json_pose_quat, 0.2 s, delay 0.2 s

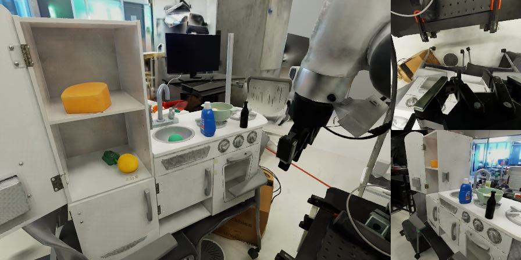R 410 55 342, 18 -9 -98, 9 99 -8, 47. Camera 273 515 606, 63 -67 -40, -73 -69 0
{"arm": {"position": [0.410, 0.055, 0.342], "rotation": [0.090, 0.040, 0.994, -0.043], "gripper": 0.047}}

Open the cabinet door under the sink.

{"arm": {"position": [0.469, 0.039, 0.301], "rotation": [0.118, 0.039, 0.992, -0.010], "gripper": 0.048}}
